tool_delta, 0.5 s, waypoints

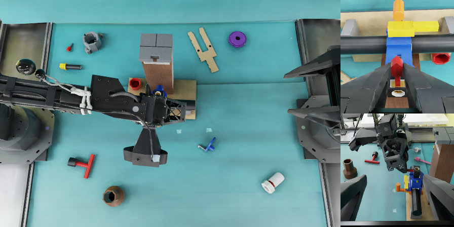R 210 437 156, -98 18 1, 1 0 100, 60. L -49 641 185, 2 96 27, -100 0 8, 11. Camera 784, -2 96 26, 100 2 0

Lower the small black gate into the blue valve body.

R501500500500500500501 L506499515499500500489
